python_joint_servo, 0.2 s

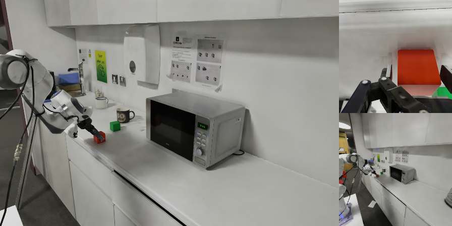R joints 37 23 -5 -113 -53 158 82, 607 368 24, 58 -1 -82, 2 100 1, 72. Camera 89 -783 571, 64 70 -31, 74 -67 2
arm.servo_j([0.645, 0.405, -0.080, -1.976, -0.922, 2.765, 1.426])
arm.gripper.move(0.072)

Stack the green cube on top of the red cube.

arm.servo_j([0.645, 0.367, -0.069, -2.003, -0.912, 2.738, 1.411])
